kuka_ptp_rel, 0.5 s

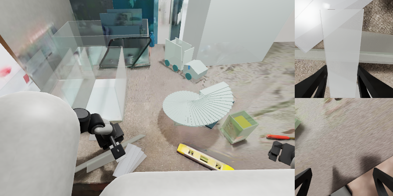R joints 37 16 57 -141 58 89 20, 270 -439 98, 35 -23 -91, -54 -84 0, 89. L joints -16 69 -45 -118 -51 -19 -62, 373 216 43, 1 -3 -100, -52 85 -3, 43. Torso joints 703. Base. Camera 65 58 650, 70 1 -71, -1 -100 -2

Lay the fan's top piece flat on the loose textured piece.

L: PTP_REL {A1 1.16, A2 0.31, A3 2.07, A4 0.72, A5 8.70, A6 15.93, A7 -1.55}
L: GRIP(28.0)
